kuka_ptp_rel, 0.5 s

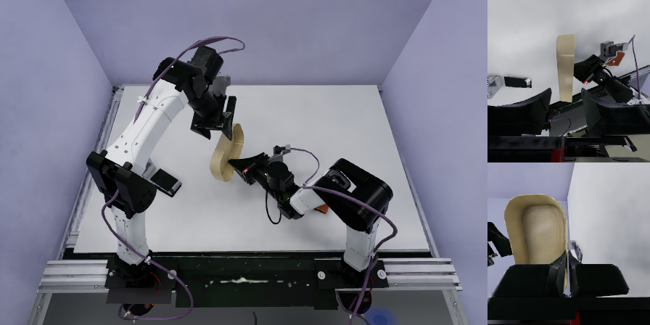R joints 43 111 36 67 6 86, 330 42 100, 77 61 -15, -6 -16 -99, 2. L joints -27 115 127 -82 10 -17, 344 79 230, 23 -31 -92, -25 -93 25, 63. Camera -111 11 849, 50 0 -86, 0 -100 0

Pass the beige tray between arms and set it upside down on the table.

R: GRIP(0.0)
L: PTP_REL {A1 -0.71, A2 -2.22, A3 -9.59, A4 7.06, A5 -0.22, A6 -0.57}
L: GRIP(62.5)
